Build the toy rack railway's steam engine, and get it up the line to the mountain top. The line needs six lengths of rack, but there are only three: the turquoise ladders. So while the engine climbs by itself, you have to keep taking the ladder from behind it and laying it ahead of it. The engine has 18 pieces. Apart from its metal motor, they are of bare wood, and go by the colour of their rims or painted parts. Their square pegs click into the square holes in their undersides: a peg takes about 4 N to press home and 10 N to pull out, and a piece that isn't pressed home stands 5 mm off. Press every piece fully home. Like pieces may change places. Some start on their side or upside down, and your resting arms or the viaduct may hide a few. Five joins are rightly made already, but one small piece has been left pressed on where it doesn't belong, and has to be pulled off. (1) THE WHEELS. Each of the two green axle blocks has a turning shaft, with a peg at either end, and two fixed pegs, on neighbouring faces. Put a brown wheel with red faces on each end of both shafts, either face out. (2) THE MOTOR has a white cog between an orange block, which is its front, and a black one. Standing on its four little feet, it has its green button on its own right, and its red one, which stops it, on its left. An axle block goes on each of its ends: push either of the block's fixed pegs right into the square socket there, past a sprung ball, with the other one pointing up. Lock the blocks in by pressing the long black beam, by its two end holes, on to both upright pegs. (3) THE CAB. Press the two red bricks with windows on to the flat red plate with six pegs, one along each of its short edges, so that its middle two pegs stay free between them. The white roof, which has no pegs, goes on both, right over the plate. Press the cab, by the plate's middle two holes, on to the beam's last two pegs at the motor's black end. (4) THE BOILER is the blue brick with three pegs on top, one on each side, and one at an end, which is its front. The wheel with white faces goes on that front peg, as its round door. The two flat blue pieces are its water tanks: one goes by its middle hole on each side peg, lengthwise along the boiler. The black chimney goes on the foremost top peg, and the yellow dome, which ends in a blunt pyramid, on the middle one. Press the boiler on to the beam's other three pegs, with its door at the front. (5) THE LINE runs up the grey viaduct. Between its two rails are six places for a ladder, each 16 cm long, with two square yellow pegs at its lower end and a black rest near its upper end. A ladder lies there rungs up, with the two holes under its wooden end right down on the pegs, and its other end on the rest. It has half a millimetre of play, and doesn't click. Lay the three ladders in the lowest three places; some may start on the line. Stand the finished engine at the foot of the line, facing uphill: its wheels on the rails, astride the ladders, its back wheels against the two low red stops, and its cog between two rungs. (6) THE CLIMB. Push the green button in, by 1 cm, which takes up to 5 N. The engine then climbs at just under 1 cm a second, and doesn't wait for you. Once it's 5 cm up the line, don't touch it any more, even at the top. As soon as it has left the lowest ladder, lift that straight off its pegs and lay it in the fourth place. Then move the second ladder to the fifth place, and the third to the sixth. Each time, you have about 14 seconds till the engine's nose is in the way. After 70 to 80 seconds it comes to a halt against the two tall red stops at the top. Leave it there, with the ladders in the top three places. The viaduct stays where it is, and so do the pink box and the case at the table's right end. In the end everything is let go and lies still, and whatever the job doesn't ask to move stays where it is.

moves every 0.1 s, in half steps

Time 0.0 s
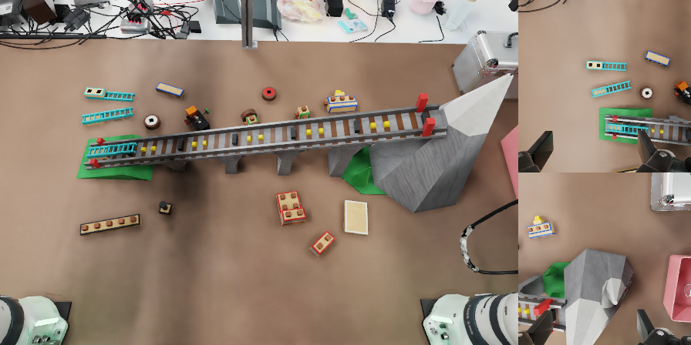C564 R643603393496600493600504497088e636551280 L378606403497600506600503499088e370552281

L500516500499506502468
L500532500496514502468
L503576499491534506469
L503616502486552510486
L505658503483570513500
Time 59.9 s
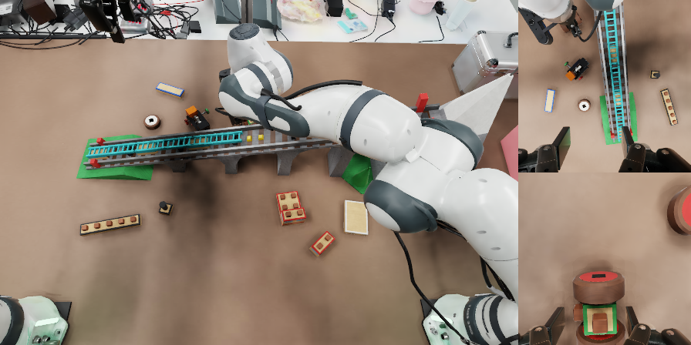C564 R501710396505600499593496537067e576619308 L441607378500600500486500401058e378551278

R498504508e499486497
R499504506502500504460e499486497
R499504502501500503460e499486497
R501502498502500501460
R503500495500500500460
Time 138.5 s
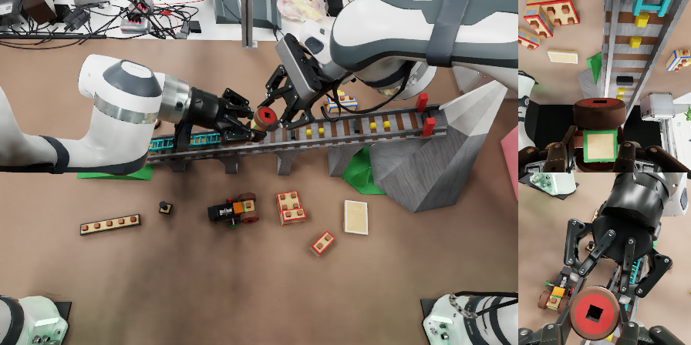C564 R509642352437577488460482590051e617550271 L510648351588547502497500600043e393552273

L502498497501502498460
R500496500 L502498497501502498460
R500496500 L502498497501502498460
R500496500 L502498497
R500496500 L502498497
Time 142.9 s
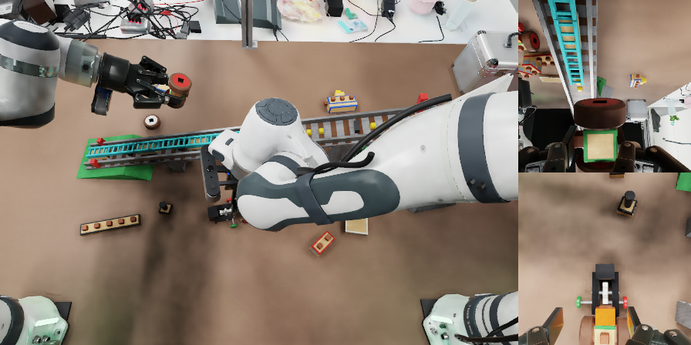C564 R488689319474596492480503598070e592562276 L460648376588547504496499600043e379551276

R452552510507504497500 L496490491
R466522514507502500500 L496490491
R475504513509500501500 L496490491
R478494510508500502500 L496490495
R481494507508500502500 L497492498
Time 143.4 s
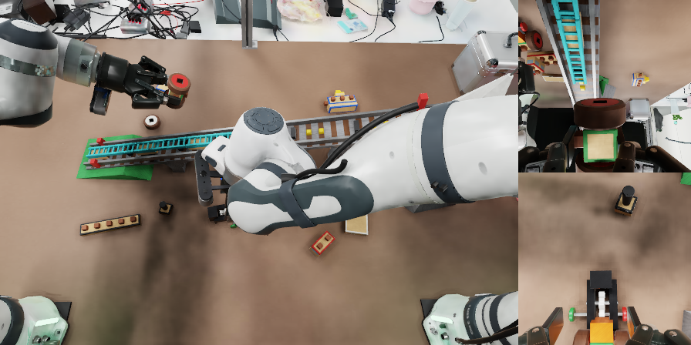C564 R485694320475597492481503598070e587566278 L460648375589546502498499600043e379550276

R482496506506500501500 L499496497
R482496506507500500500
R483498504506500501500 L504500498
R487500502
R492504502
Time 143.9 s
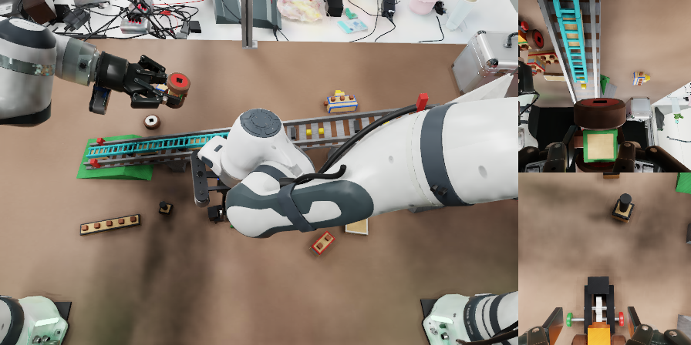C564 R483693321474596495481500598070e587566277 L460647375589546502498499600043e379550276

R498506503
R500504504
hold
hold
hold
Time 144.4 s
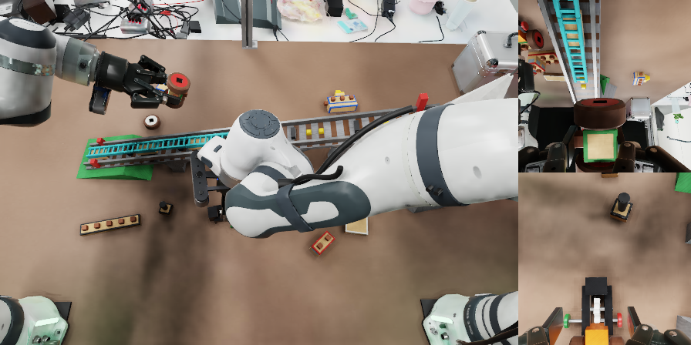C564 R483694321474597495481500598070e586567278 L460647375589546502498499600043e379550276

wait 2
R499516497
R495532497
R490552496
R485568493
R481574493
R476574493
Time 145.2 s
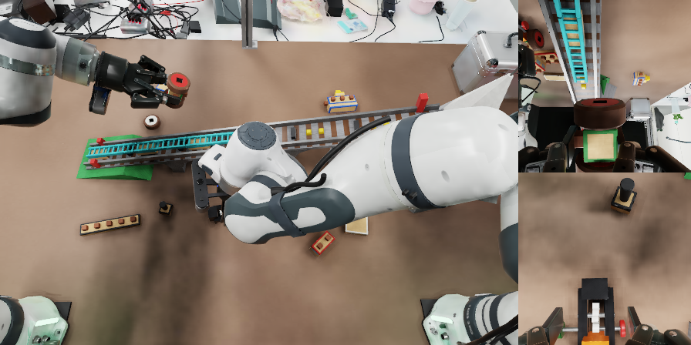C564 R482704321475597496481500598070e582571279 L460647375589546502498500600043e379550276

R475560494
R477546495
R482528496
R486516496
R490506496
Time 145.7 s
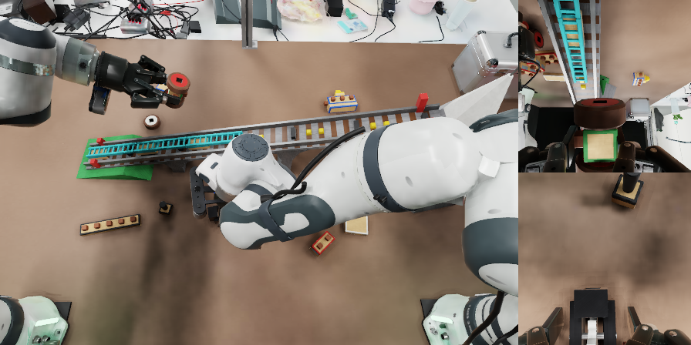C564 R480712321475597496481500598070e577577281 L460647375589546502498500600043e379550276

R493502496
R494500494
R496500495
R496500495
R496502495
R496502495499500502460
R498502496500500500460
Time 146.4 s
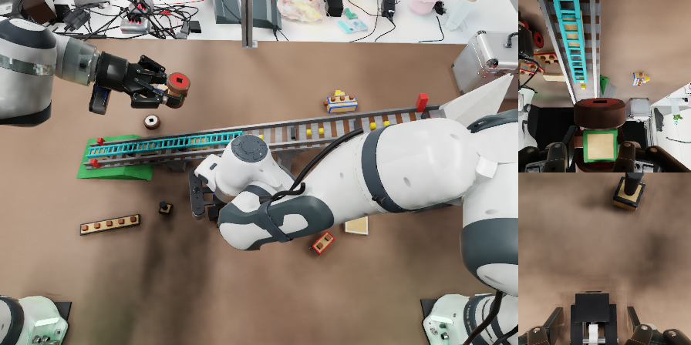C564 R479712320475597496481500598061e577577282 L460647375589546502498500600043e379550276

R498502499498502499460
R500500500498502499460
R500500500498502499460
R500500500498502499460
R500500500498502499460
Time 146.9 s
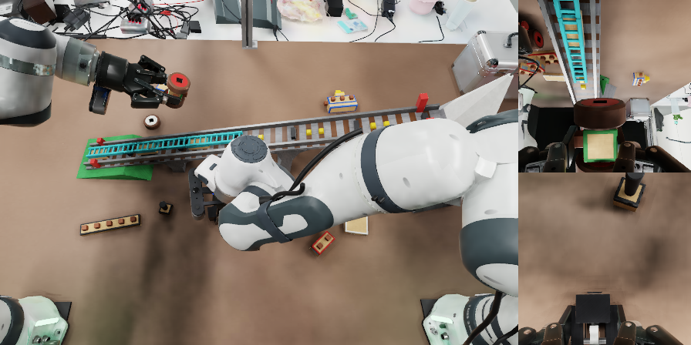C564 R479712320474597496482500598047e577577282 L460647375589546502498500600043e379550276

hold
hold
hold
hold
hold
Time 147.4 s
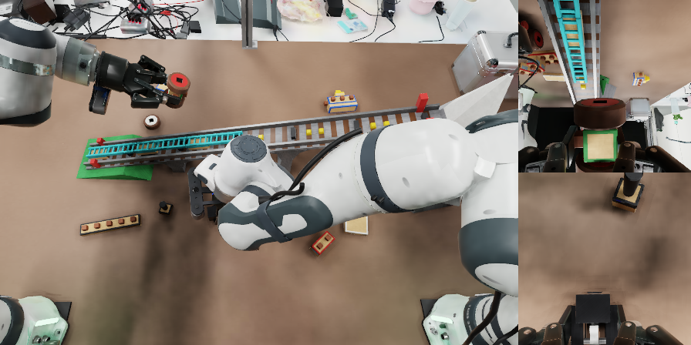C564 R479712320475597495482500598047e577578282 L460647375589546502498500600043e379550276

hold
R503490499 L486494496497500501490
R503480499 L474486493494500501490
R503460499 L458472469472502504490
R503438502 L444460449450502505490
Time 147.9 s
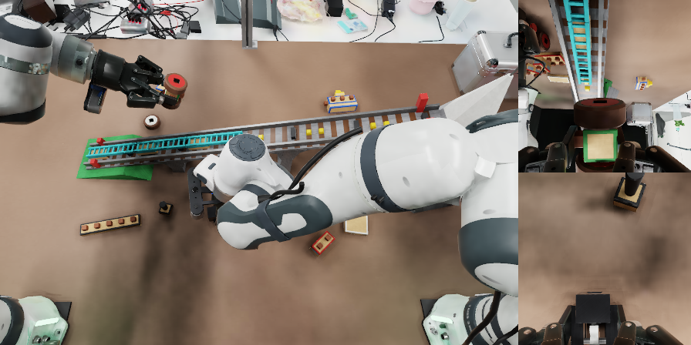C564 R479712320475597494482501598047e577577281 L457646372587549498498507600043e378550274

R502410501503504502490 L451452423426504506490
R502386501505510503490 L461452408411504506490
R502358497507524507490 L481460401403506508490
R505340489512538507490 L497466402400506509490
R510324480514550508490 L511474401399506511490
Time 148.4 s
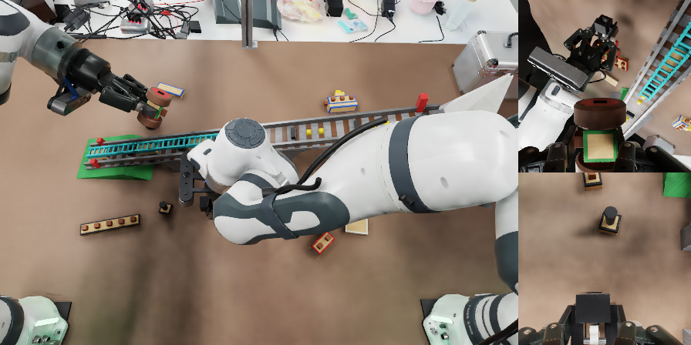C564 R475694321472596500496499600047e582570276 L452638353584544468498561579043e375549272

R512314472515558509490 L520480402399508511490
R514314469514560511490 L532490402402508510490
R515318472514562511490 L543496404405508509490
R517330476513558513490 L552502415420508507490
R517340480513556513490 L562504426437504503490
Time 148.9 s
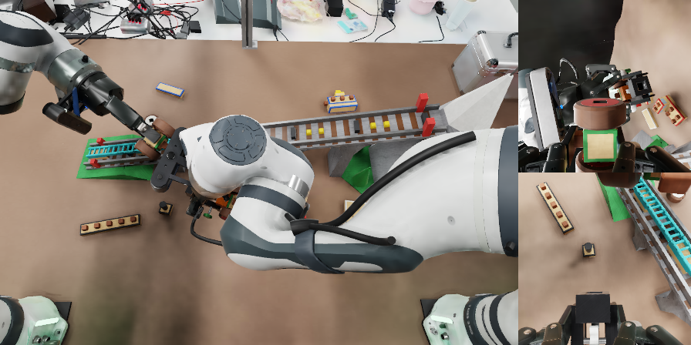C564 R473664317471593520535491593047e592559263 L458636332578527444492594534043e377550275

R515362483509548512490 L557500450459500498490
R514380485507540511490 L548498468474498493490
R511410490506528509490 L531492488485496491490
R507430497506518506490 L518490504489496491490
R506454499504510505490 L513490513494494491490
